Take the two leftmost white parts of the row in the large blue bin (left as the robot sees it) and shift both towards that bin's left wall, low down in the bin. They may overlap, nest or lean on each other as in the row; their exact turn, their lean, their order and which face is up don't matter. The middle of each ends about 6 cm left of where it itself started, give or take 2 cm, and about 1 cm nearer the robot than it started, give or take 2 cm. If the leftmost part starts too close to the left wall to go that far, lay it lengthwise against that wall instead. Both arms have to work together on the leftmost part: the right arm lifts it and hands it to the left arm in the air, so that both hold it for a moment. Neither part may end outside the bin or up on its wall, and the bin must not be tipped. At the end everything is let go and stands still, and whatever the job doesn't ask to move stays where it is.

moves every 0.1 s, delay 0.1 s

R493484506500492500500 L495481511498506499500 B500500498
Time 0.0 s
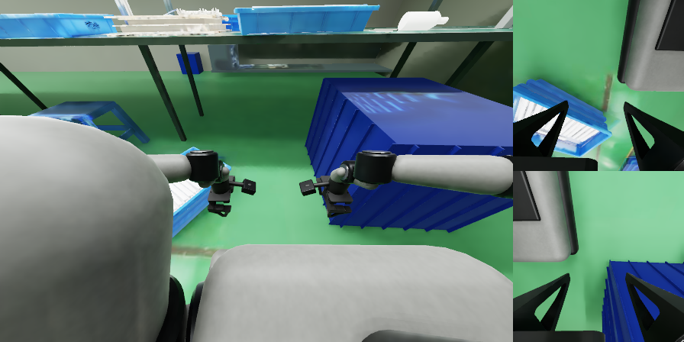C545 R563613317500600499501501600089e618525265 L474613318500600498500498400089e419524266

R484467510500484501500 L489462524497512499500
R481456516502481500500 L480449535499514500500
R481455517502481500500e491472501 L479449534499514500500
R481457515501481500500e490473502 L482452529497514499500e504478495
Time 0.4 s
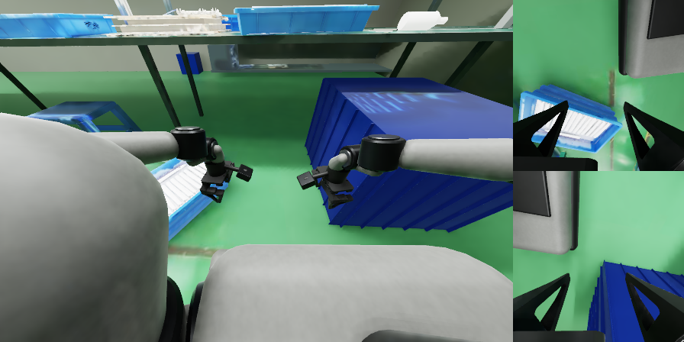C545 R559601320500600498481502598089e617519265 L471600326502600493482493402089e419518264

R481456516501481500500 L482452528497514499500e505483500
R480457514501481500500 L483449531498514499500
R479459512500481501500 L488449531498515498500
R478458512500481501500 L487453528497514498500
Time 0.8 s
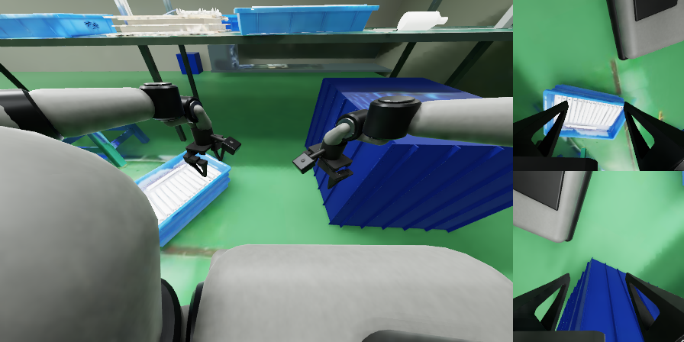C545 R552584326501600499455501589089e614511266 L464581337502599488462489408089e420512264

R478458512500481500500e487482508 L487454527496514499500
R477457509499481500500e485481509 L488453524497514499500e521478517
R476453509500481500500 L490453522498513498500e539456515
R475453507500482501500 L490447520500511500500
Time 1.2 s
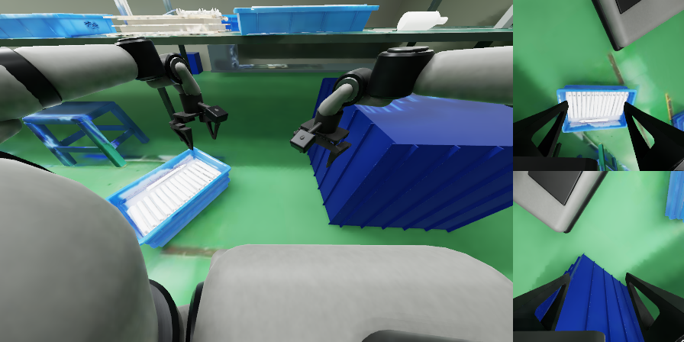C545 R543564332501600500431501572089e609505270 L457564346502597478443483420089e430505271

R475457504499483501500 L494437523504511500500
R475459501499485501500e482485510 L498437519504511500500
R475459500499486501500e481474509 L498445514506510502500e573466518
R484474499500491500500 L498457514504508502500e548474518
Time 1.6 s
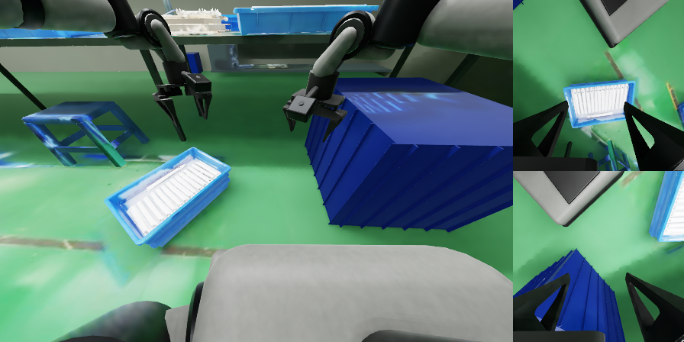C545 R535548335500600500417500556089e605501274 L453549350504597477434485426089e450490275

R484473497499492500500 L499449514507507503500e529470511
R490482497498495500500 L505461509502506500500
R484473498499492501500e487460504 L499466503502505501500
R490479499499495500500e489458500 L496478502497503500500
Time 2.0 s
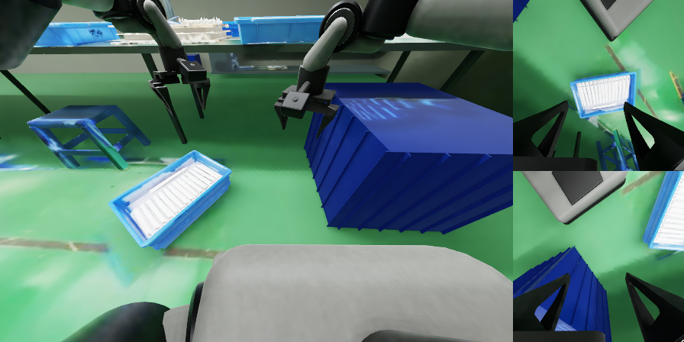C545 R532550334501600498413502549089e602500276 L452543354501599484429489430089e459490279

R484470498500494501500 L494472501500502500500
R487475497501495501500 L495480501497502499500
R484473495499493501500 L494471501498503499500
R482466495499493501495e487460504 L492465498501502500494
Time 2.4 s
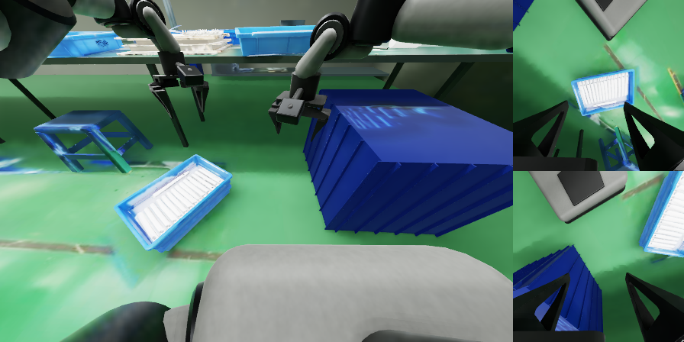C545 R528552334501600498410502543089e598498277 L450546354500599484427489432089e459492281

R484475495499494501495e487459503 L495472499499502499494
R485471496500495501500 L494469499499503499500
R482465495499493501500 L491463498
R478461494498492501500 L490459495502502500500
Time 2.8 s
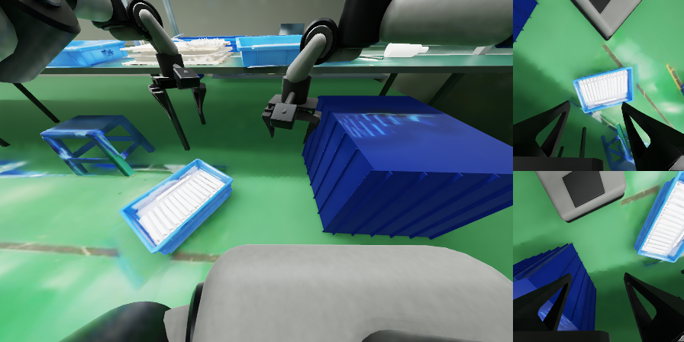C545 R522553332501600498406502535084e594496279 L449546353500599484424490435083e458492281

R484473494498494501500e487462504 L493470498499501499500
R486474493498494500500e486459502 L494467498499502499500
R483467493499494500500 L492464497499502500500
R475455494500492501495 L491460495502502500500
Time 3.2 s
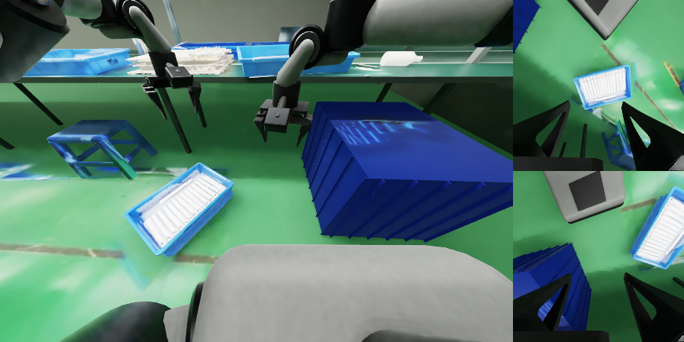C545 R518554331502600495404503528084e590495281 L446545352500599486423491437083e457492280

R483471494499494501495 L493471497499502499500
R486474494498494501500e488464503 L493468498499502499500
R484469493498493501500e485461502 L492463497500502499494
R478460493499492501500 L491459496503502500494e492464492
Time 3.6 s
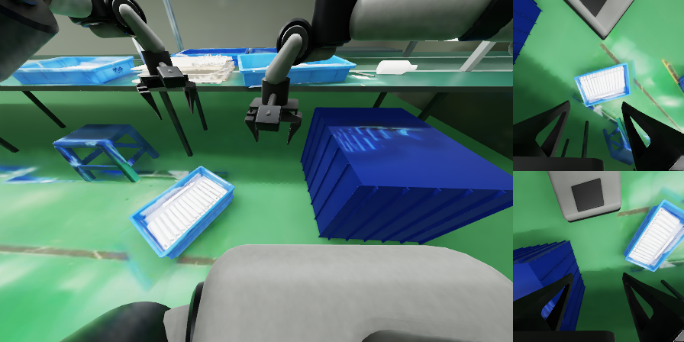C545 R512554329502600494402503519079e586494283 L444544350501599487421492439081e456492279

R482469494500494501500 L492471497500501500500
R484472493499495501500 L494469497499501499500
R484468493498493500500e484463503 L492467495499502499500
R479462492498491500500e480461503 L493461495502503500500
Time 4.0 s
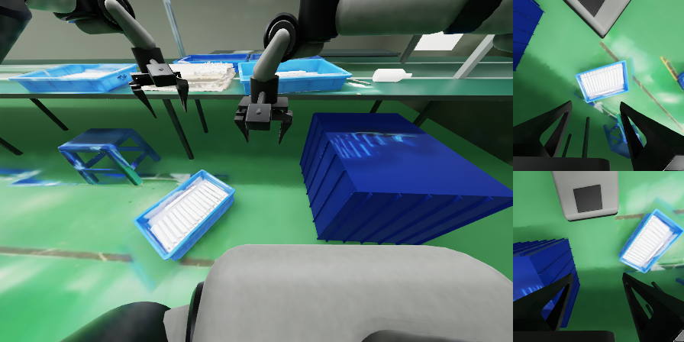C545 R506552328501600494401502511079e582493284 L441543349500599489420494440077e454492277

R485473495499495500500 L495472498499502499500
R484473493499495501500 L493469497499501499500
R482467493498493501494 L492463496500502499500
R479462492498491501494e480464504 L490459495503502500500
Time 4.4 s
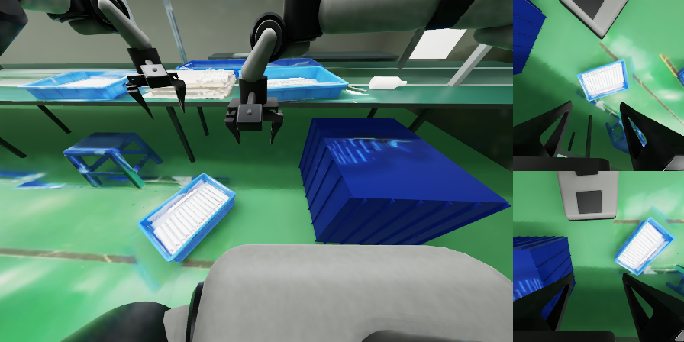C545 R500552326502600493400502502077e576491285 L439543347501599490418495443077e453492277

R485474494499495501500e484463501 L493470498500502500500
R486474494499495500500 L493468499499502500494
R482466493498493500500 L492463497500502499494
R478461492498491500500 L491459495503501500495e494465493
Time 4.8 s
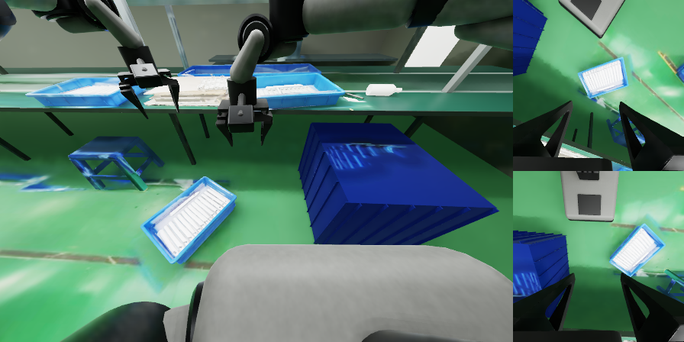C545 R495552325502600492400502495073e571491286 L437542346501600492417496445073e452492276

R486474494499495501500e485465501 L492470497499501499500
R486475493498495501500e484464499 L493468498499502499500
R491482495498497500500 L496479499
R491484495 L498488500
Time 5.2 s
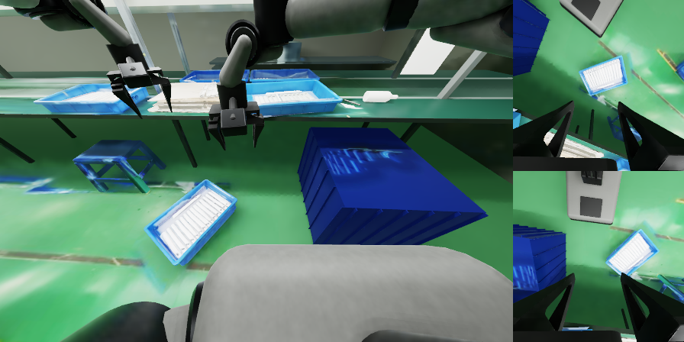C545 R490553324503600491401501487073e566492288 L433541345502600494416498446070e450493275

R496493496e499497500 L500495501e498496498
R498499498e500504499 L501498501e499502496
R498500498e499505498 Le500504496
R499501498e499506498 L499502498e500505496
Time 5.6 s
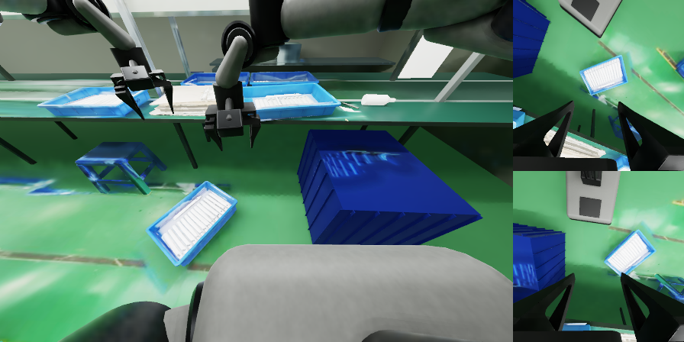C545 R490554324503600491401501487073e565491288 L434543345501600493416497447070e450492276

R498500498e499506498 Le500505496
R498500498e499506498 Le500504496
R498500498e499506498 Le500504496
Re500506498 Le500504496
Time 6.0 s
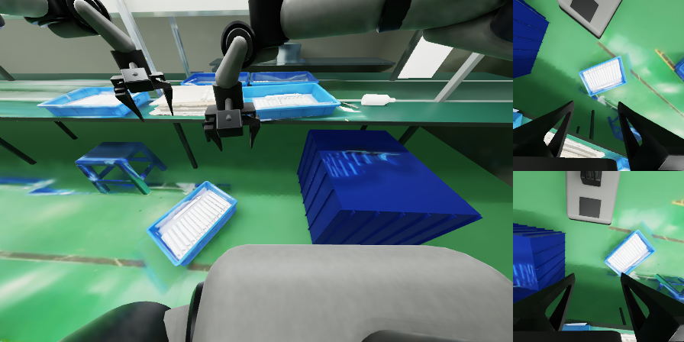C545 R489554323502600491401501487073e565491288 L434543345501600492416497447070e450493276

Re500505498 Le500505496
Re500505498 Le501505496
Re500505497 Le501505496
Re500505497 Le501504496
B505500500
B510499500
B515499499
B518499499
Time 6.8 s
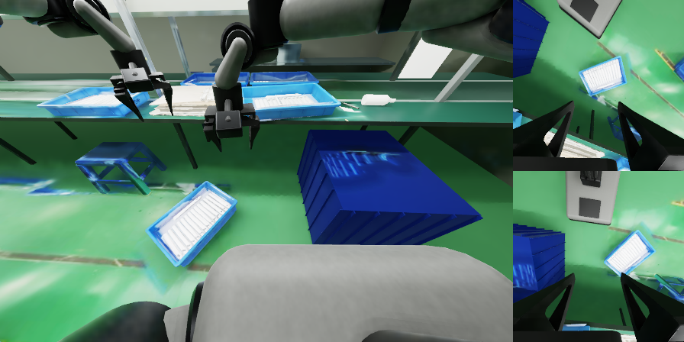C545 R489554323502600490401501487073e565491288 L433543345501600492416497446070e450493276

B519498499
B519498499
B519498499
B519498499
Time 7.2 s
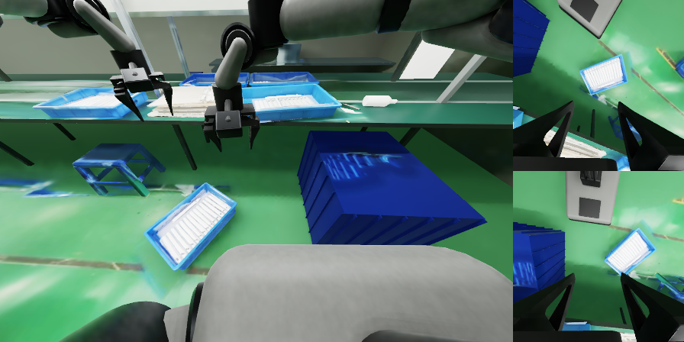C545 R489554323502600490401501487073e565491288 L433543345501600492416497446070e450493276

B519498499
B519497499
B519497499
B519497499
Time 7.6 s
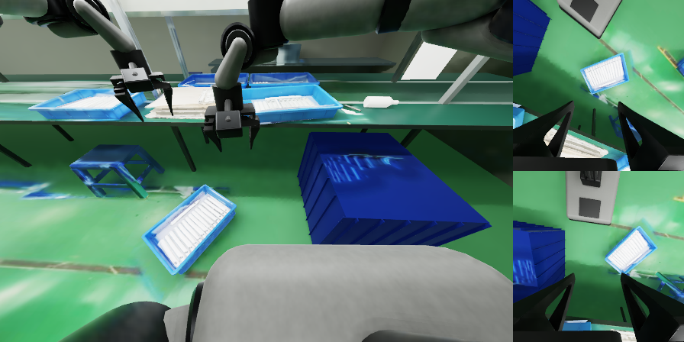C545 R489554323502600490401501487073e565491288 L433543345501600492416497446070e450493276

B519498499
B519498499
B519498500
B519498499
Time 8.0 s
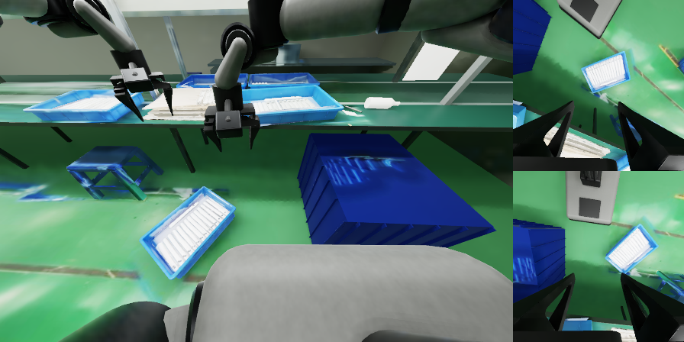C545 R489554323502600490401501487073e565491288 L433543345501600492416497446070e450493276

B519497499
B519497499
B519497499
B519498499
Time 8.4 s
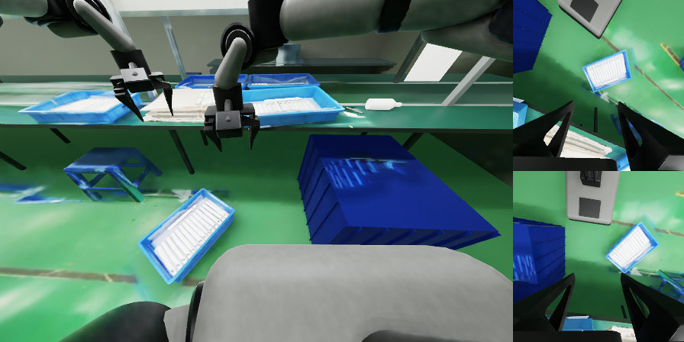C545 R489554323502600490401501487073e565491288 L433543345501600492416497446070e450493276

B519498499
B519498499
B519497499
B519497499
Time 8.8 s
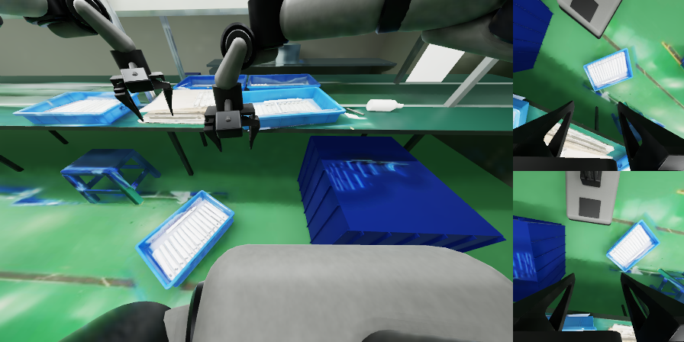C545 R489554323502600490401501487073e565491288 L433543345501600492416497446070e450493276

B519497499
B520498499
B520498499
B520498499
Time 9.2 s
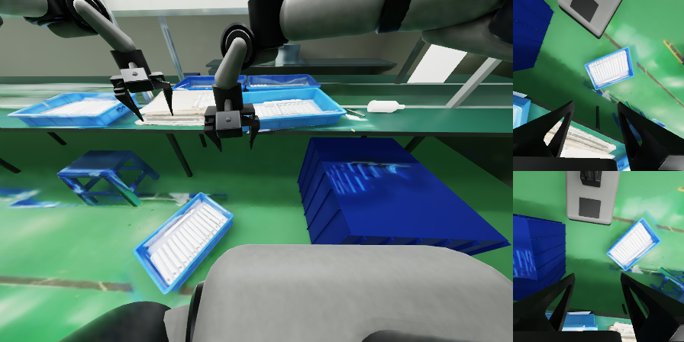C545 R489554323502600490401501487073e565491288 L433543345501600492416497446070e450493276

B519498499
B519497499
B519497500
B519497500
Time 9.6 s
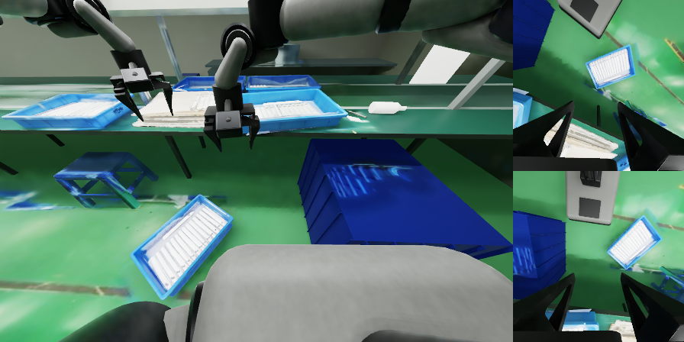C545 R489554323502600490401501487073e565491288 L433543345501600492416497446070e450493276

B519498499
B519498499
B519498499
B519497499
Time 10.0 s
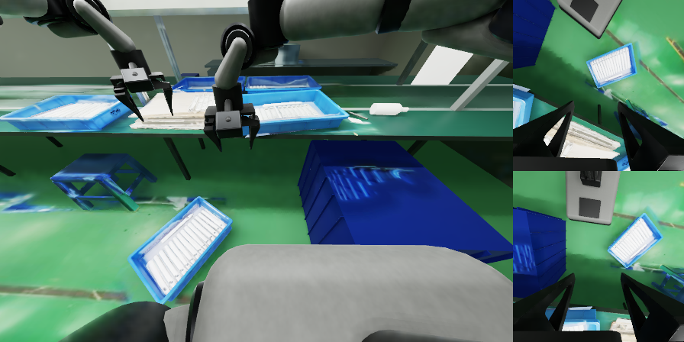C545 R489554323502600490401501487073e565491288 L433543345501600492416497446070e450493276

B519497499
B519497499
B519498499
B519498499
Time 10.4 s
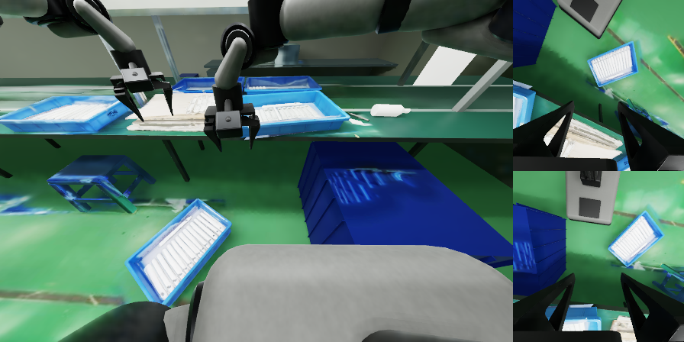C545 R489554323502600490401501487073e565491288 L433543345501600492416497446070e450493276

B519498499
B519498499
B519497499
B519497499
